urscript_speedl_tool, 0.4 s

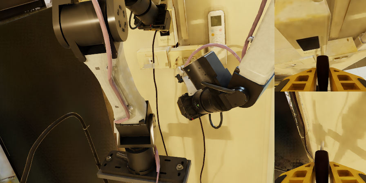R 76 370 623, -30 49 82, 93 -3 36, 15. L 45 180 785, 39 63 67, 86 1 -50, 15. Camera 1687, -8 44 90, 98 18 0

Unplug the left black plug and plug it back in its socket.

speedl(in_tool([0.084, -0.040, 0.098, -0.35, 0.10, 0.17]), a=5) # right
rq_move(255) # right
speedl(in_tool([0.016, 0.171, 0.035, -0.18, 0.01, 0.16]), a=5) # left
rq_move(255) # left
